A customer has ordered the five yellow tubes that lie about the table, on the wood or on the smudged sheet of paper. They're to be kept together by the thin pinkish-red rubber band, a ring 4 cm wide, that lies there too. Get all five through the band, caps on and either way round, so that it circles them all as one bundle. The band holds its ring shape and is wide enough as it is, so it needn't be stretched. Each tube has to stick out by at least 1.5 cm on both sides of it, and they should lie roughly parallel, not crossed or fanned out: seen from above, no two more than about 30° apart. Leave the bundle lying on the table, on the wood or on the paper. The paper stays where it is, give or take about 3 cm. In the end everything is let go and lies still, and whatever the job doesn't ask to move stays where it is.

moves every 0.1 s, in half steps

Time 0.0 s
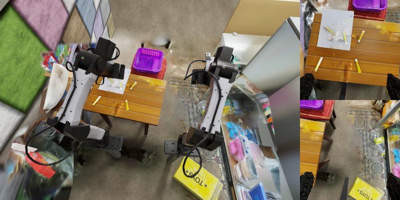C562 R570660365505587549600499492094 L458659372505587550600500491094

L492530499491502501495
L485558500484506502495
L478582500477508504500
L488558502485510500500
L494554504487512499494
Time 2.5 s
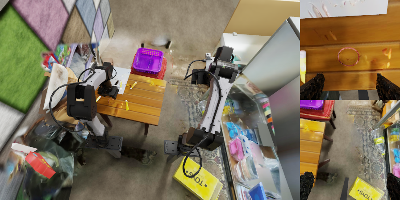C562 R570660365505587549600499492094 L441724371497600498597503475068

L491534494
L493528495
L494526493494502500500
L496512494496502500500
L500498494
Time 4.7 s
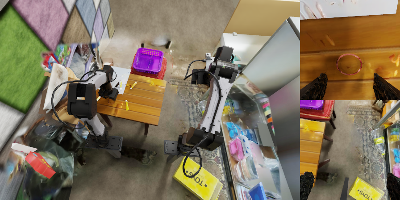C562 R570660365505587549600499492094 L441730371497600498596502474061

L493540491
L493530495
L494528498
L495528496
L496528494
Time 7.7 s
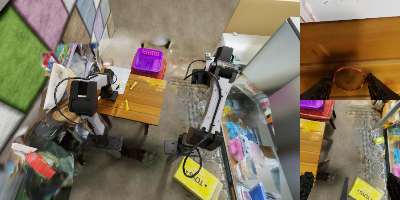C562 R570660365505587549600499492094 L441736372497600500596502474044

L496518483496500500486
L496514483494500500495
L496512483494500500495
L496512483494500500495
L515474489496500500505
L535436495
L561436499
L582442511
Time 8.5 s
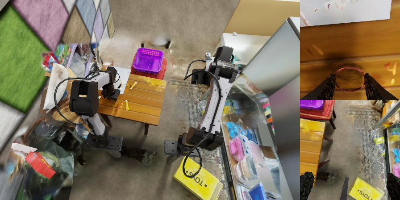C562 R570660365505587549600499492094 L446732373497600498596502471040

L590460506500494500500
L559474498497490501500
L558486500496488500500
L566494503493488501500
L581496507495490502500
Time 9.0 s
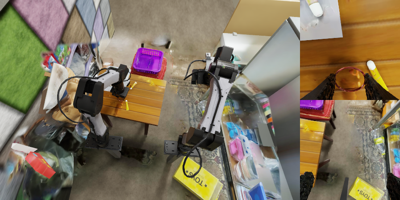C562 R570660365505587549600499492094 L460730375497600499596503471040

L571492505497494501500
L569490506498492499500
L571492507497490501500
L584494510496490500500
L572494503496492500500
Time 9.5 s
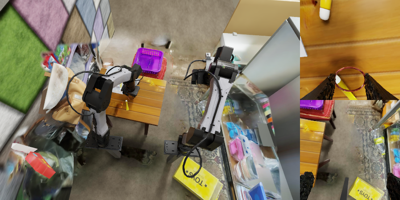C562 R570660365505587549600499492094 L476730378497600500595503470040

L568498502496492500500
L566500501496490500500
L574504504496492500500
L557502497496494500500
L543508494496494500500
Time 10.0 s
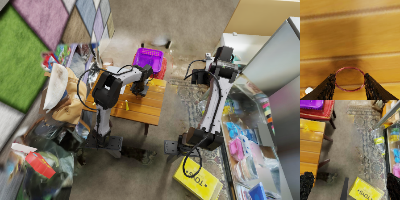C562 R570660365505587549600499492094 L488732380496600500596503471040

L533512492496492500500
L536516495496492500500
L538514496496494499500
L537510500
L530504501
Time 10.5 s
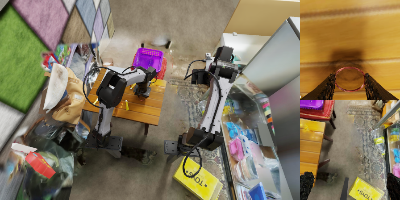C562 R570660365505587549600499492094 L492736379495600498596505473040

L525504503
L520508504
L518512503
L518510503
L515510500
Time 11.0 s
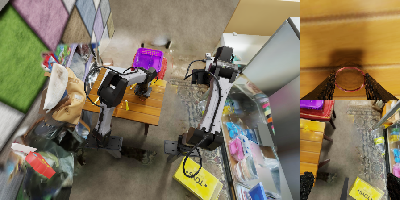C562 R570660365505587549600499492094 L493737380495600499596504473040

L512512496
L510510496
L509510493
L507510492
L507510492
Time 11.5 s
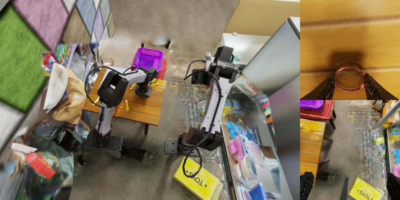C562 R570660365505587549600499492094 L493737380496600500596504473040

L506508490
L506508490
L506508490
L506508490
L506508490
L506508490
L506508490
L506508490
L506506491
L505502493
L503500497
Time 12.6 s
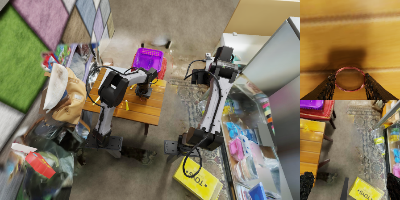C562 R570660365505587549600499492094 L494738379496600498597503475040

hold
hold
hold
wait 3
R477518504496486500500 L500500500499502502515
R453538509491472501500 L500500500499502502515
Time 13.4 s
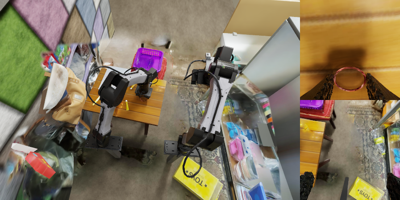C562 R569662365504588547600499493094 L494738379497600498597503475049

R453538509491472501500 L500500500499500502510
R450538512492466499500 L485474500
R450534517496464499500 L470448501499502502500
R448538518494464500500 L462434502
R447540520494464500494 L438432499497506503500
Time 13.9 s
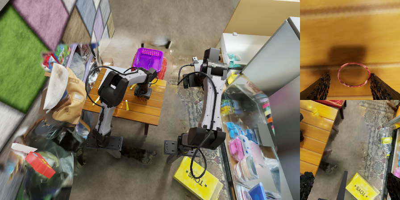C562 R559670365496591540599499512093 L492737378495600495597504474054

R448538522494464500494 L420432506497508501500
R444542521494462500500 L404438509497510501500
R459530516496472500500 L425454500497510503500
R460532514496472500500 L424462491494512504494
R455534514496470500500 L419462491494514504494
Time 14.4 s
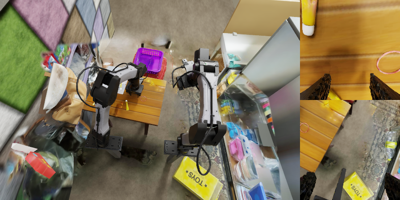C562 R552676368491593535596499529089 L478733380494600492596504473050

R444542516494464500500 L404458492494516504500
R458534513494472500500 L422456496499512504500
R458534513496472500495 L420458496499514504500
R456534513494470500495 L416460494498516506500
R444542512492464499500 L402460493494516509500
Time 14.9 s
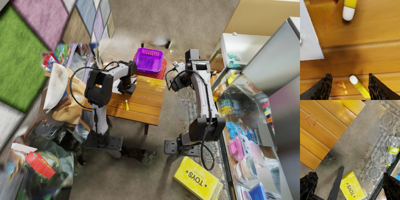C562 R543682370487595529589499545085 L465731380494599488595502469049

R457536511494472500500 L419460493497512507500
R458536509494472500500 L415460492496514509493
R455536510494470498500 L411458490498516510493
R444544512493464497500 L399458489496516511500
R458536509492472499500 L414460489498514510500
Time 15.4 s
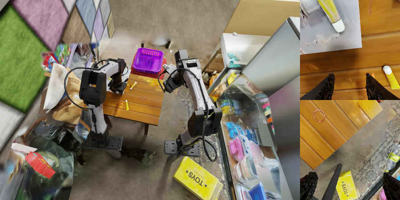C562 R535688372485596522580499560085 L451729381493599485594502467042

R461538506493472497495 L414460489496514511500
R458538507493470497495 L409458489496516511500
R448544507491464494500 L399456489496518511500
R459536505493472495500 L415458492498514510500
R460536508493472495500 L416460494498514510494
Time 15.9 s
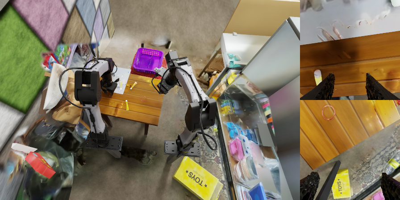C562 R527695373484598515569500572080 L436729380490598481593503464041

R458536509496468494500 L412460495497516512494
R452540511494466493500 L409462496497516512500
R443546514495460491495 L412488493497514512500
R441546519496458490495 L426516490495514513500
R451532519499464491500 L448522490496514511500
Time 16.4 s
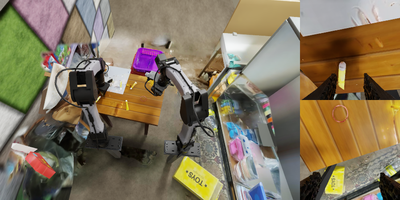C562 R516704374486599506552503585076 L424729379487597480591504460037

R447536520500460489500 L469510496499510508500
R445540519498458488500 L483490504502508505500
R455532516500464489500 L486482507503506503500
R452540513498462488495 L486482503502504505500
R449542514499458487495 L485482505502504505500
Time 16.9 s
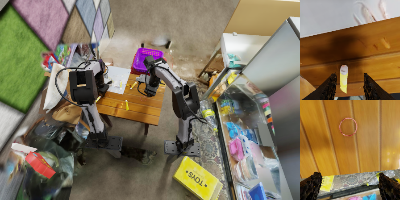C562 R506712377490599502533501594073 L423731378486597479591504458037

R457532515498464488500 L485482505502504505500
R452546511498464488500 L485482505502504505500
R458554509497464486500 L485482505502504505500
R466546510498470488500 L485482505502504505500
R474552507499476491500 L486482503502504505500
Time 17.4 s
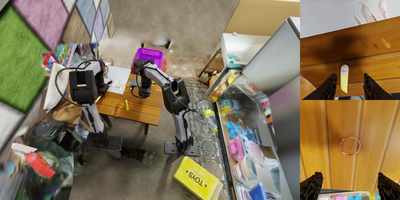C562 R496721379495600499514501599072 L423731379485597480590505457037

R488550502499484491500 L488482504
R493550501500488494500 L491484501
R498558495497490490500 L492486499
R500558489495490491500 L494486500
R500552489495492491500 L494486500
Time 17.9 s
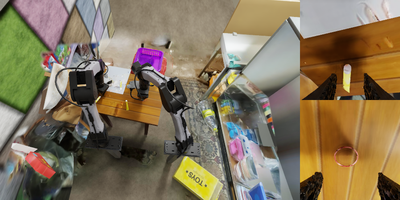C562 R494728380496600501509499600072 L423731379484597480590505456037

R502544490495492491500 L494486500
R503534488495494491500 L494486500
R504522489494494493500 L494486500
R505512487493496495500 L494488498
R507506488493498497500 L497490497
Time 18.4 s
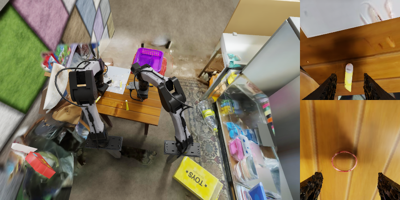C562 R493730381496600502509498600072 L422730379484597480590506456037

R507502488493498497500 L499490497
R507502488493498497500 L499490497
R505502487493498495500 L499490497
R505502487493498495500 L499492497
R505502487493498495500 L501492498
R507502488493498495500 L501492498
R507502488493498495500 L501492498
R506502490495498496500 L501492498
R506502490495498496500 L501492498
R507502488493498495500 L501492498
R506502490495498496500 L501496498
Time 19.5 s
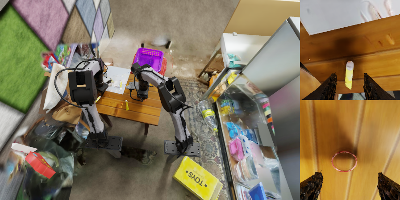C562 R493730381496600502509498600072 L422729379483597481590507456037

R506502490493498495500
R506502490495498496500
R506502490495498496500
R504516484493498497500 L496512494
R502528479493498497500 L492520488499502497500
R501536477493498497500 L491526485
R499542476493498497500 L491530485499504497500
R496538479493498497500 L494526493
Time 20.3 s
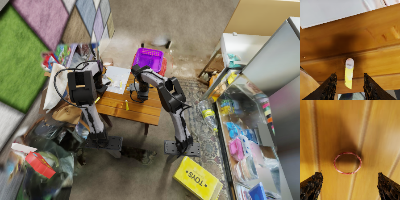C562 R494732379497600501508499600072 L420731377484596478589505455037

R495534485 L497526501
R497538486494500498500 L497528501
R500538485494500498500 L497530501
R500538483493500497500 L497530501
R500538485493500497500 L499532504
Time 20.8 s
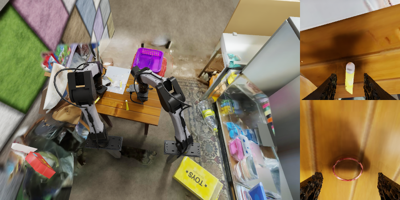C562 R493735379497600501508499600072 L420733377484597480589505455037

R499532487494500498500 L499528502
R502528486494500498500 L500526500
R502524486493500497500 L501526498
R502520486493500497500 L501524496
R500520485493500497500 L500524496
R500518485494500498500 L500524496
R502518486494500498500 L500524496
R502518486494500498500 L500524496
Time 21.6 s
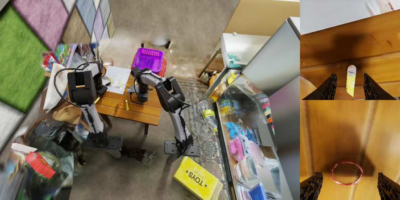C562 R493737379497600502508499600072 L420733377484597481589506454037

R502518486493500497500 L500524496
R502518484493500497500 L501522496
R502518484493500497500 L501516498
R502518484493500497500 L501514498
R502518484493500497500 L501512498
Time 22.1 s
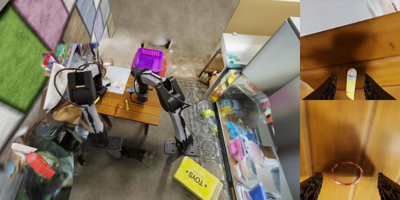C562 R493737379497600502508499600072 L420735377484597482589506454037

R502518484493500497500 L501512496
R502516486493500497500 L501512496
R502514486494500498500 L501512496
R500508489 L502512494
R500508489 L502512494
R500508489 L502512494
R500508489 L502512494
R500508489 L501512496
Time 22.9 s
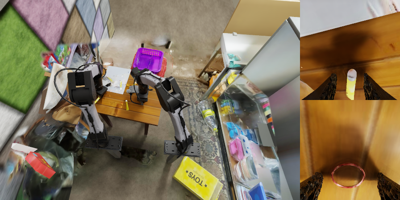C562 R493738379498600501507499600072 L420735377484597482589506454037

R502508490 L501510496
R502508490 L501508496
R500508489 L501504498
R502508490 L501504498
R502508490 L501504498
R500508489 L501504498
R502508490 L501504498
R502508490 L501504498
R502508490 L501504498
R502508490 L501504498
R502508490 L501504498
R502508490 L501504498
R502510490 L501508498
R502514490 L501510498
R502514490496502499463 L501510498498500499470
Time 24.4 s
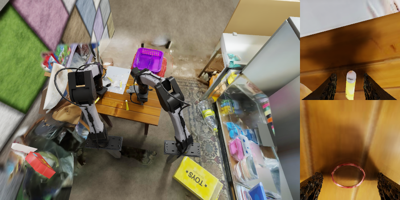C562 R493738379497600500507500600063 L420736377484597481589505454029

R502514490496502499463 L501510498498500499470
R501512496498502499480 L500510500500500500486
R503512497498502499494 L499506502
R503512497498502499494 L499506502
R503512497498502499494 L499506502
R506486502501502513504 L516468504501498498490
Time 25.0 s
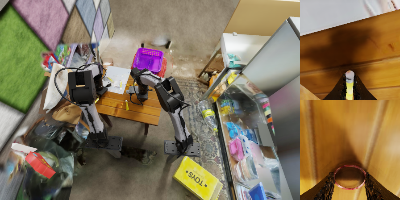C562 R493738378497600500507501600041 L420736376485597480589505454011

R507460509506502528500 L532428506499496497490
R508446512509502542500 L544424509499482497490
R505432519511500552500 L551426512499468497490
R501430530515498558500 L556448501500456496490
R490430541520496562500 L557464493496446494490
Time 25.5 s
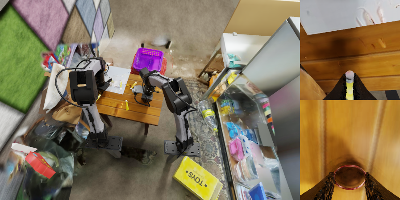C562 R497736375477597497512506599041 L425728380486597479593506465010

R483432543523494565500 L557476493496440494490
R481436542525494566500 L559478498496438494490
R481434542527494567500 L562476501500438494490
R482432545529494568500 L561474503500436494490
R481428548531494568500 L561474503500436494490
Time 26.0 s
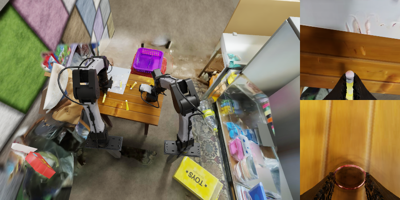C562 R499735376448585498513511599041 L433728380494597475600505497010

R483430547533494567500 L561474505500436494490
R485436548533494567500 L562476506500436494490
R488440547535494568500 L562476506500436494490
R489448548536494566500 L562476508500436494490
R494458541531496567500 L562474508500436494490
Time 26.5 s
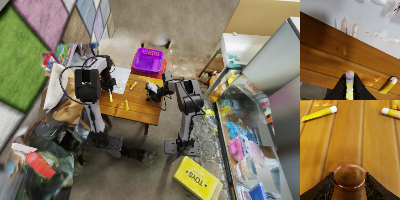C562 R500733378422562504513510599041 L440727381503597475595505532010

R498470536528496565500 L563474510500436494490
R502476533526496564500 L564474513501436492490
R504478534525498562500 L562474517503436493490
R506486533524500559500 L563474519505436493490
R503482536526500536500 L563474521507436494490
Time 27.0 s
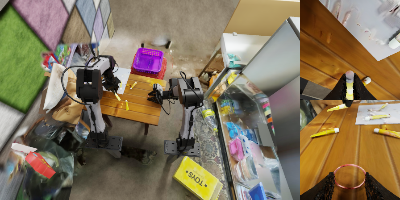C562 R502733379404527506509512599041 L448727381511596476578507562010

R499476540530500516500 L565474522507436492490
R497476540528502500500 L563474519507436492490
R499480534522504498500 L562476517507436492504
R501480530518504499500 L565478515509436493500
R501480529517502500500 L565476520512436492490
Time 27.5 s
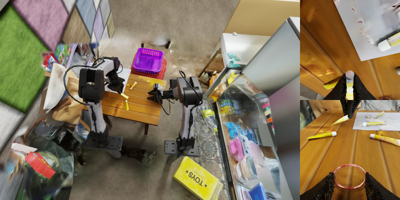C562 R501733381403523508510507599041 L457730382517596480552509585010

R501480524515502500500 L568478523514436493490
R501480524514502502500 L569480528514436493490
R501480524514502502500 L569486528514436493504
R502480522514502502500 L569490528515436491500
R503482520514502502500 L570482524513448488490
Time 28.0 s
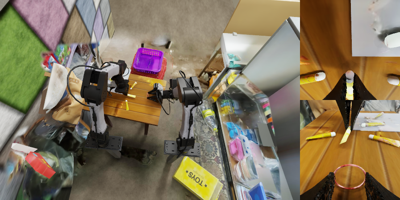C562 R501732382403523508510506599041 L466735383520597487520509598010

R503482520513502501500 L571472522514462486490
R503484519513502501500 L566462522516476487504
R503484519513500501500 L560462518514482486500
R503484519513500501500 L551462512512486487490
R503484519513500501500 L543462511510488487490
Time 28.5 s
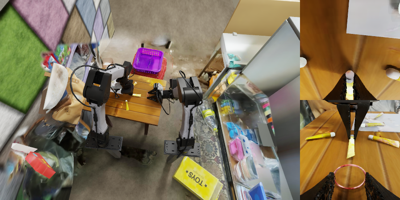C562 R501732382403523508510505599041 L474737384522597492509506599010

R501484518513502501500 L542462508509490489504
R503484519513502501500 L538462507509492489500
R501484518513500501500 L529462509508494490490
R502484516511500500500 L517464511509496493490
R502484516511502500500 L513462512509496493504
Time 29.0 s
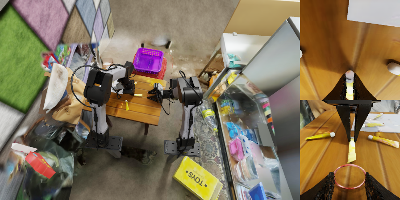C562 R501732382403523509510505599041 L476737384522597493506506600010

R502484516511502500500 L514464512509498493500
R501484518511502500500 L514462512509498493490
R502484516511500500500 L514462512509498493490
R504484517511502500500 L514462512509498493504
R502484516511502500500 L514464512509498493500
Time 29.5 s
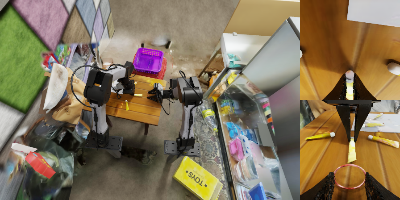C562 R501732382403523509510505599041 L476737384522597493506506600010

R502484516511502500500 L514462512509498493490
R502484516511500500500 L513464512509498493490
R502484516511502500500 L513464512509498493504
R502484516511502500500 L513464512509498493500
R502484516511502500500 L513464512509498493490
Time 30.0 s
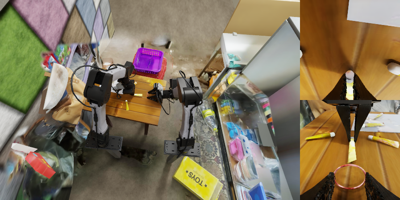C562 R501732382403523509510505599041 L476736385522597493506505600010

R502484516511500500500 L514464512509498493490
R502484516511500500500 L513468510507498494504
R502484516511502500500 L512480507504498495500
R501484518511502500500 L511488504501498496490
R502484516511502500500 L509488504
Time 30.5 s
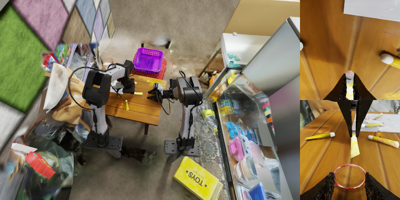C562 R501732382403523509510505599041 L476734385523597496505502600010

R502484516511500500500 L509488504501500496504
R502486516511500500500 L509488504
R502484516511502500500 L511488504501500496490
R501484518511502500500 L511488504
R502484516511502500500 L511488504501500496504
